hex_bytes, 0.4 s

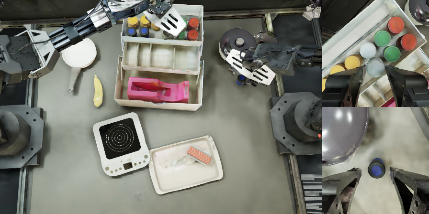R 272 906 362, 7 99 12, 83 1 -56, 46. L 13 756 460, 21 96 20, 72 -2 -69, 32. Camera 943, 0 96 27, 100 0 0

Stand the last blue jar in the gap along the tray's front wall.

7FC7FE7FF7F88077F6B197ED80284C8077D3815B24
